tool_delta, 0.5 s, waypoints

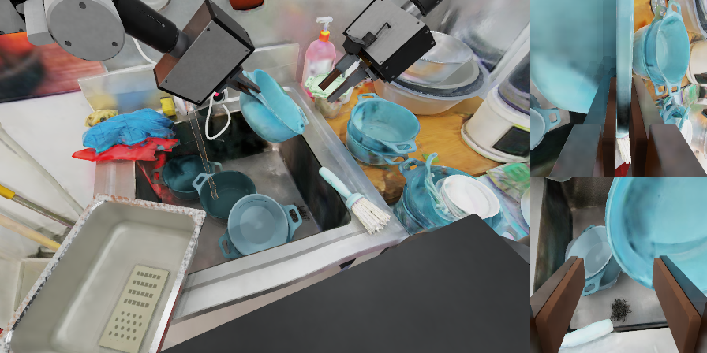R 131 292 444, -66 74 -17, -24 1 97, 37. L -22 288 437, 60 69 39, 72 -68 9, 5. Base. Head -22 53. Camera 772, 1 79 61, 100 -1 0

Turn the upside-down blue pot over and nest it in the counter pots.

R510495541498500490501 L501500500500500460495 B500500500 E500499
